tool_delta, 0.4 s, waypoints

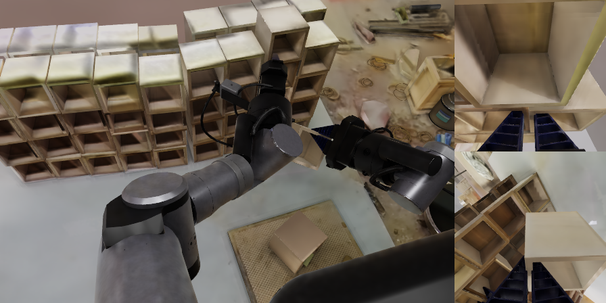R 238 629 518, -39 53 75, -34 68 -65, 7. L 126 496 625, 8 0 100, 0 -100 0, 14. Camera 806, 3 81 59, 100 -4 0

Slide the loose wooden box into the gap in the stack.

R473506511518473463493 L500500500500500500486
